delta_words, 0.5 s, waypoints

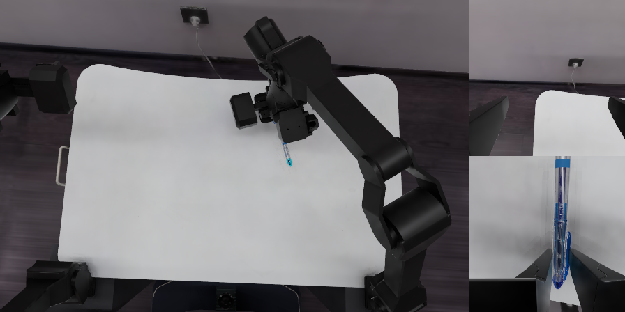R 86 708 209, -2 100 -1, -97 -2 -25, 12. L -310 492 215, 2 69 73, 100 1 -3, 86. Camera 751, 0 99 16, 100 0 0

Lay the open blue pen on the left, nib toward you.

R left 25 up 28 near 53 tipnear 6 cw 55 tipleft 2 close 12 L right 62 down 37 near 39 tipaway 1 ccw 4 tipright 25 close 16
